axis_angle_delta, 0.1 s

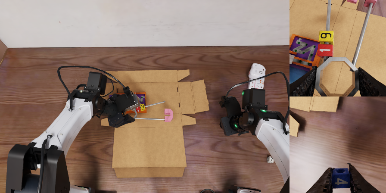R 278 -267 82, 33 10 -94, 27 -96 0, 20. L 307 103 124, 17 -62 -77, -96 -29 2, 52. Camera -13 41 818, 50 1 -87, 0 -100 -1

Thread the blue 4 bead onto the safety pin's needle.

right position: 3.2 5.1 2.4; rotation: 0.00 0.00 1.00 26.8; gripper: 0.0
left rotation: 0.94 -0.08 0.32 0.1; gripper: 1.1
